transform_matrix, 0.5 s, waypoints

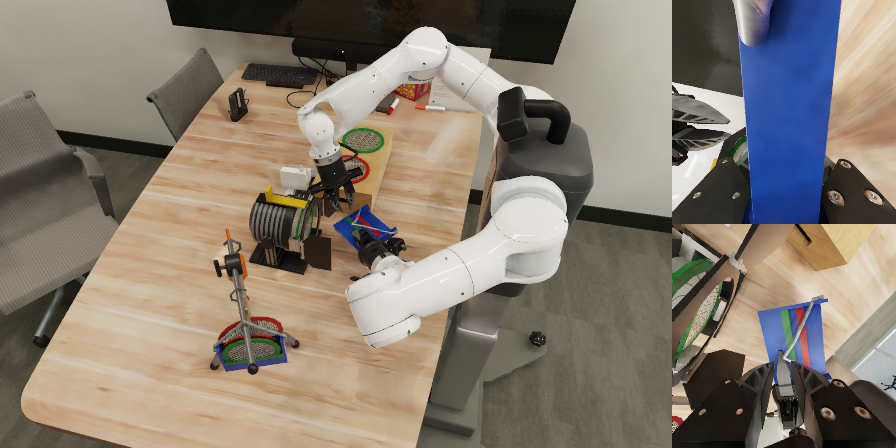R 397 -56 192, -34 11 -93, -81 -54 23, 22. L 363 -35 112, 63 -73 -28, -37 4 -93, 21. Camera 182 810 1042, 19 -67 -71, -96 -27 0
right matrix: 0.480 -0.810 -0.337 0.397 -0.834 -0.540 0.112 -0.056 -0.272 0.227 -0.935 0.192; gripper: 0.022
left matrix: -0.687 -0.366 0.627 0.363 -0.684 0.036 -0.728 -0.035 0.244 -0.930 -0.275 0.112; gripper: 0.021

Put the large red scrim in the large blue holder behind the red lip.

right matrix: -0.135 -0.972 -0.194 0.417 -0.935 0.061 0.350 -0.121 -0.328 0.229 -0.917 0.215; gripper: 0.000
left matrix: -0.687 -0.367 0.627 0.363 -0.684 0.038 -0.728 -0.035 0.244 -0.929 -0.277 0.113; gripper: 0.000
